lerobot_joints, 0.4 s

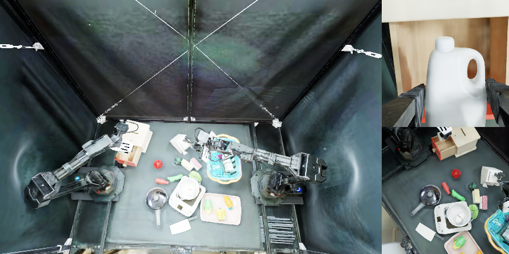R joints -20 -12 23 2 24 -2, 147 -23 263, 25 76 -59, -95 32 1, 0. L joints 49 -37 47 7 67 -31, 168 355 155, 23 -5 -97, -23 -97 0, 41. Camera -223 -1 1229, 45 -1 -89, 2 -100 2
{"right_j1.pos": -20.1, "right_j2.pos": -11.7, "right_j3.pos": 22.9, "right_j4.pos": 2.5, "right_j5.pos": 23.9, "right_j6.pos": -1.7, "right_grip.pos": 0, "left_j1.pos": 48.9, "left_j2.pos": -36.7, "left_j3.pos": 46.6, "left_j4.pos": 7.1, "left_j5.pos": 66.5, "left_j6.pos": -30.7, "left_grip.pos": 63}

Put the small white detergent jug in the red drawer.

{"right_j1.pos": -20.1, "right_j2.pos": -11.7, "right_j3.pos": 22.9, "right_j4.pos": 2.5, "right_j5.pos": 23.9, "right_j6.pos": -1.7, "right_grip.pos": 1, "left_j1.pos": 49.6, "left_j2.pos": -32.7, "left_j3.pos": 51.4, "left_j4.pos": 4.8, "left_j5.pos": 62.9, "left_j6.pos": -30.3, "left_grip.pos": 0}
